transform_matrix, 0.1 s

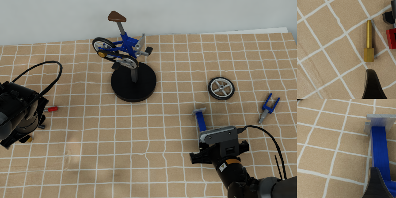R 279 -172 47, 82 5 -57, 9 -99 5, 36. L 348 299 71, 16 26 -95, 79 -61 -3, 32. Camera 12 26 776, 48 -6 -88, -13 -99 0
right matrix: 0.565 0.091 0.820 0.279 0.091 -0.995 0.048 -0.172 0.820 0.048 -0.570 0.047; gripper: 0.036
left matrix: 0.587 0.793 0.163 0.348 0.750 -0.609 0.259 0.299 0.304 -0.030 -0.952 0.071; gripper: 0.032

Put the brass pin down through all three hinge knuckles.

right matrix: 0.564 0.091 0.821 0.279 0.092 -0.995 0.047 -0.172 0.821 0.048 -0.569 0.047
left matrix: 0.591 0.796 0.128 0.341 0.751 -0.601 0.274 0.303 0.295 -0.066 -0.953 0.065; gripper: 0.031
